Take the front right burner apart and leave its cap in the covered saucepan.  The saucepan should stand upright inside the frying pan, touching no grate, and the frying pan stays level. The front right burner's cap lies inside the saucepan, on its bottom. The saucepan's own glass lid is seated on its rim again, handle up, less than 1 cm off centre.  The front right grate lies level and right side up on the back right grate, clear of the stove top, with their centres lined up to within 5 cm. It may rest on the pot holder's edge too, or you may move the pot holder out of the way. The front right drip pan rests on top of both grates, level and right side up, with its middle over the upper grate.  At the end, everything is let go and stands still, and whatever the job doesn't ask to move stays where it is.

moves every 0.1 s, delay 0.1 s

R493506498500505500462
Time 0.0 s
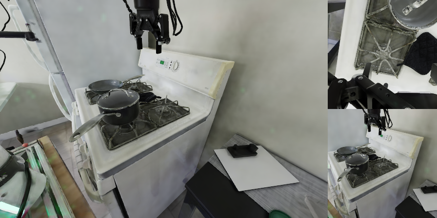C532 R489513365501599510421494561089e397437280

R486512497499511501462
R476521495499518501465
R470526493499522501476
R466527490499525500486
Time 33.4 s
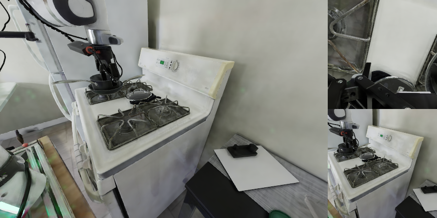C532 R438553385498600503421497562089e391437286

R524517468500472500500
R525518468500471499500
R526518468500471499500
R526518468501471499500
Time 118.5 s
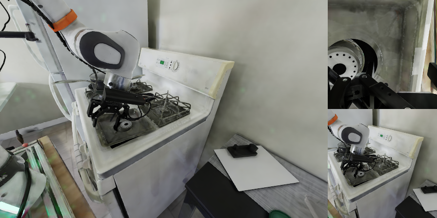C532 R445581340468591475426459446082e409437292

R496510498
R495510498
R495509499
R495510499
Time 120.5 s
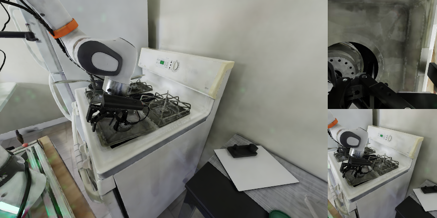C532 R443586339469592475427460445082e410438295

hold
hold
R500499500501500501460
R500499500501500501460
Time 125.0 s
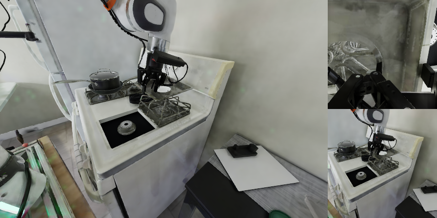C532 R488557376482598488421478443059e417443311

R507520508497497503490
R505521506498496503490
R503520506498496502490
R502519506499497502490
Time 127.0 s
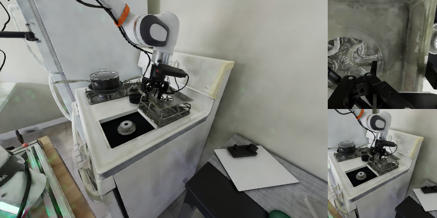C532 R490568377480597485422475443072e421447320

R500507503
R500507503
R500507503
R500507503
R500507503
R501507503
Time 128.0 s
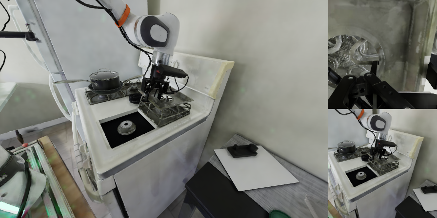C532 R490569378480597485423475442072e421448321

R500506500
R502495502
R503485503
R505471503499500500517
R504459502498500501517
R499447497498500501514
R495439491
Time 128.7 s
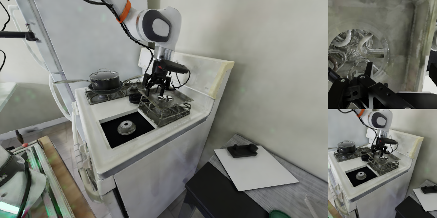C532 R492564380480597486423476441085e422448320

R492442487
R490447484497501500500
R491464485496502500500
R492479486496502500500
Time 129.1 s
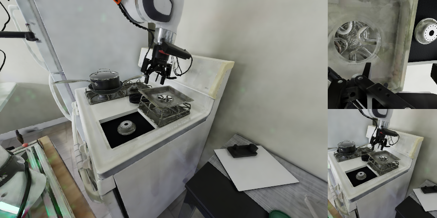C532 R492548381480597488424477439089e419445315

R494490488495502500500
R495496488495502499500
R496496488495502499500
R496496489495502499500
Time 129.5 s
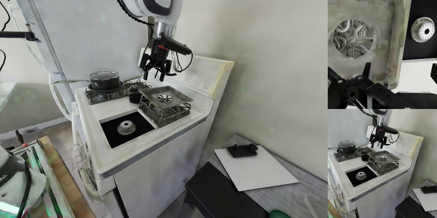C532 R491545380479597488424477439089e419444313

R495496489495502499500
R495496489495502499500
R495496489495502499500
R495496490495502500500
R495496490495502500500
R495496492496502500500
R496496493497501499500
R497496494497501499500
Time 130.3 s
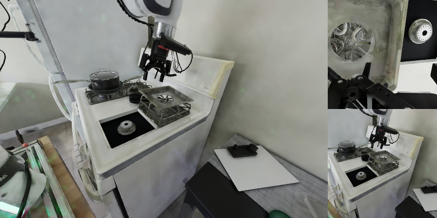C532 R491545379479597487424475440089e419444313

R496496494497501499500
R496496495
R496496495
R496496495
R496496495
R496496494
R496496495
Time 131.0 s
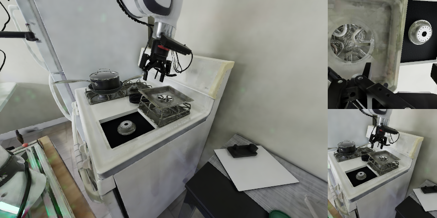C532 R491545379480597486423475441089e419444313

R496496497
R497497497
R497497497
R497498497
R501505501499505502488
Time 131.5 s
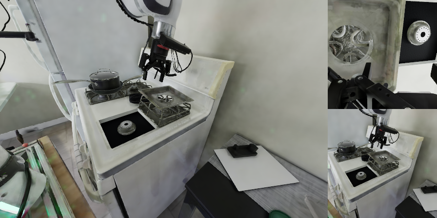C532 R491545378480597485423475441089e418444313

R505512506498510504488
R511523512497517506491
R518531517497521508500
R518528516497517506500
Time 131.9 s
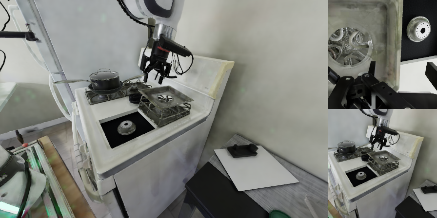C532 R491547379476596486418472450077e420445315

R519527517497515506500
R517523517498514506500
R515519517498514506500
R514516515498513505500
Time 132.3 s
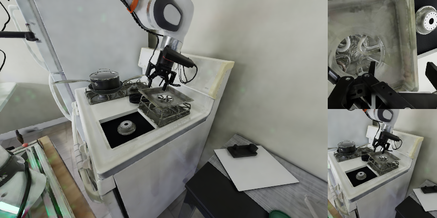C532 R495555382469594487413466463077e426451323

R511511512499509504500
R509510511500507503500
R508508510500507503500
R507508510500507503500
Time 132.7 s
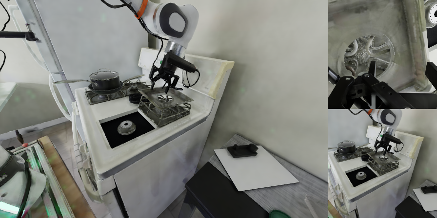C532 R498559385466593488411464471077e429454327

R507509509500507504500
R507510509500507504500
R508511509500507504500
R507509508500505503500
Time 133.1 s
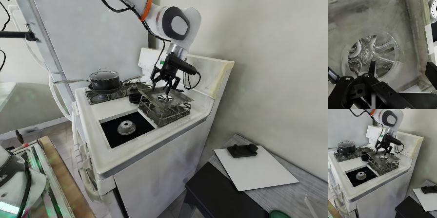C532 R499560386464593490410462477077e431456329

R505506508500504502500
R503504507500503502500
R502502506501502502500
R501501506
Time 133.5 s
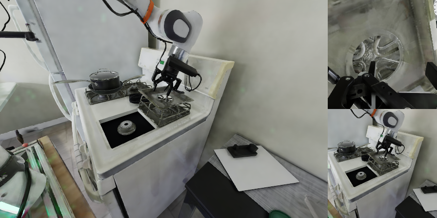C532 R500562386463592490410462479077e432458330

R501502505
R501502505
R501502505
R501502505
R501502505
R501502505
R502503504
R502503502
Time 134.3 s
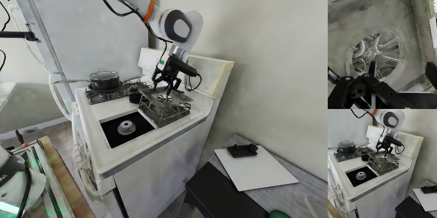C532 R500562387462592491410461480077e432458330

R501502501
hold
hold
hold
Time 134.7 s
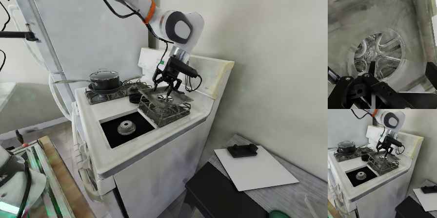C532 R500562388461592491410460480077e433459331

R499504501
R498508500
R496511500
R496513499
R495515499
R495515498
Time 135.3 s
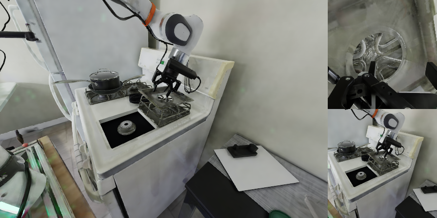C532 R499564388460591491411459481077e433460331

R495516498
R496516498
R497512499
R498509499
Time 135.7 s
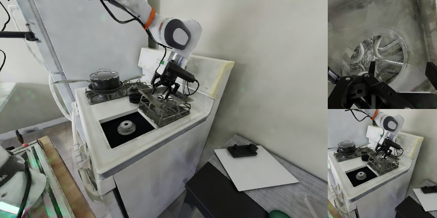C532 R498568387459591490411458481077e433460332

R498506500
R497505500
R495504500
R494504500
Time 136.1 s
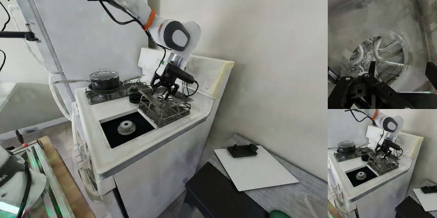C532 R497569387459591490411458481077e433460332

R492503499
R492502499
R491501499
R490500499
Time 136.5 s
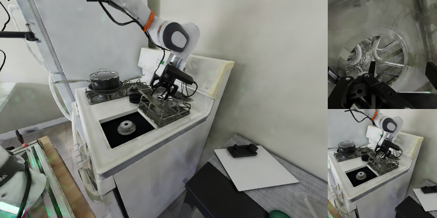C532 R497569387459591490411458481077e433460332

R489499498
R489498498
R491498498
R492498498
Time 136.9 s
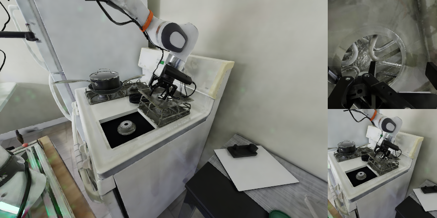C532 R495570388459591490411458481077e432460332

R492498498
R492498498
R492498498
R492498498
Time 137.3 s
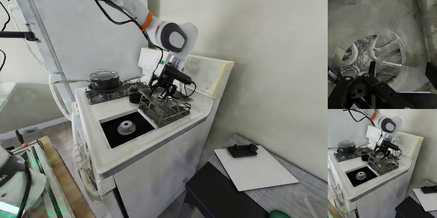C532 R495570388460591490411459481077e432459332

R493498498
R494498497
R495498497
R498499497
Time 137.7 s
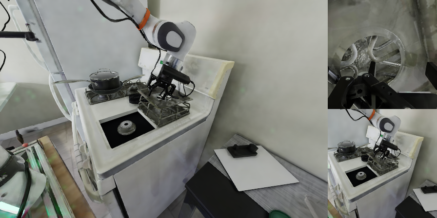C532 R494570388461592492410461480077e430457330

R499500498
R500500498
R500500498
R500500498
R499500497
R498499497
R498499497
R498500497
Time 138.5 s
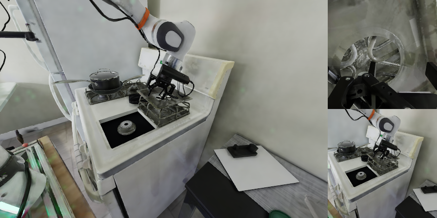C532 R493569388461592492410460480077e430457330

R499500497
R502500497
R506499498
R508499498
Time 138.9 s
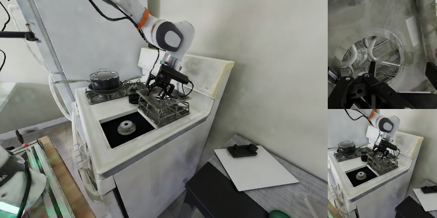C532 R492569388461592492410460480077e430456329

R511499499
R510499499
R510500498
R510502498
R509502497
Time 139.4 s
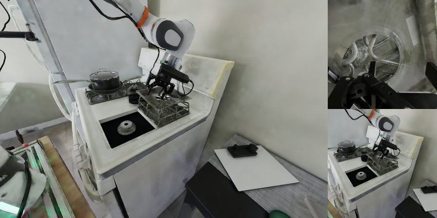C532 R492568388461592493410461480077e430456329

R509503497
R509503497
R509503497
R509503497
R509503497
R509503497
R508503498
R505504498
R503504499
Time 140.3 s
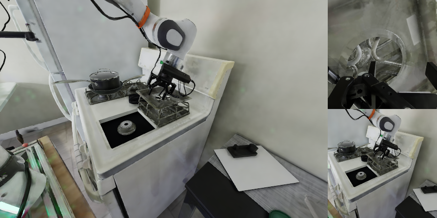C532 R494568387461592493410461480077e430457329

R501503500
hold
hold
hold
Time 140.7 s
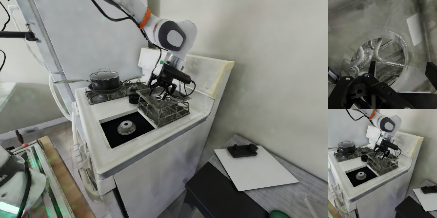C532 R494569387461592493410460481077e431457330

hold
R504493500
R508485501
R509475501499500501512
R509469500499500500512
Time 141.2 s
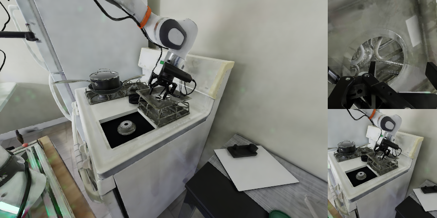C532 R495568387461592491411460480077e431458330

R502462497500501500509
R495457494
R489456492
R487458491
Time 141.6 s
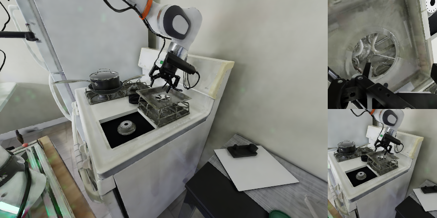C532 R497557387460591490411459480089e431456328

R489470492
R491483494
R492494496
R492500496
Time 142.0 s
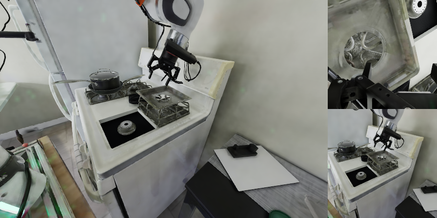C532 R496548386461592491411460480089e429453325

R493501496
R494500497
R495498498
R495498499
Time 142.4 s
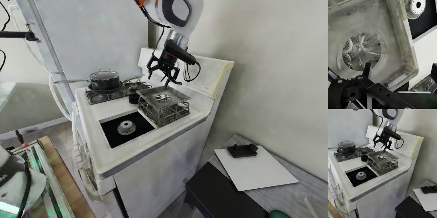C532 R495549385460591491411459481089e429453324

R495498499
R496498499
R497498499
R497498499
R497499499
R498499499
R498499499
R498499499
R498499499
R498499499
R498498500
R498498500
R498499500
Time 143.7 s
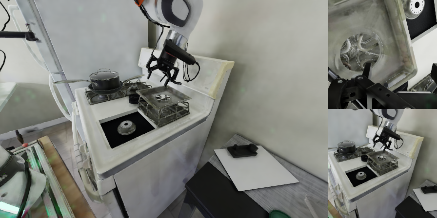C532 R494548385460591491411459481089e428452324

hold
hold
hold
hold
hold
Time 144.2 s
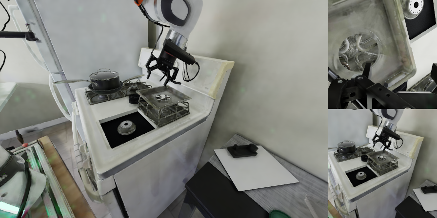C532 R494548385460591491411459481089e428452324

hold
hold
hold
hold
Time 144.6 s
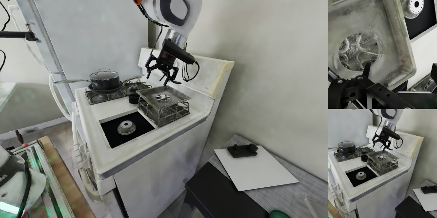C532 R494548385460591491411459481089e428452323

hold
hold
hold
hold
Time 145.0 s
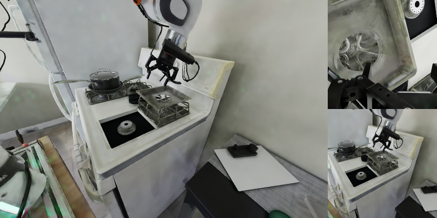C532 R494548385461592492411460481089e428451323

hold
hold
hold
hold
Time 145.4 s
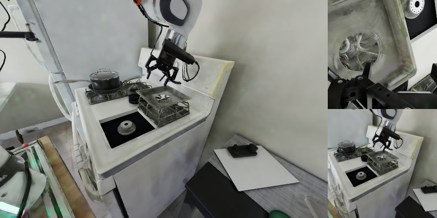C532 R494548385461592492411460481089e428451323

hold
hold
hold
hold
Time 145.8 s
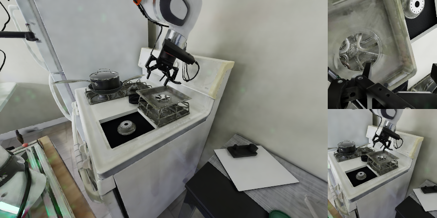C532 R494548385461592492411460481089e428451323

done
